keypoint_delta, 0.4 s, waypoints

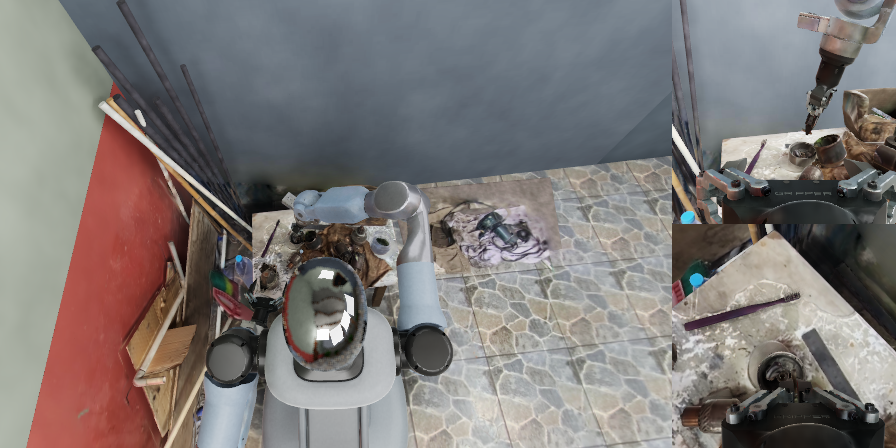R -156 1262 642, -20 96 18, 57 -4 82, 5. L -232 1179 409, 13 28 95, 99 -2 -13, 103. Camera 1339, -1 88 47, 100 1 0

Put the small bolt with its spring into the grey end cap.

R498514501501500504496501496
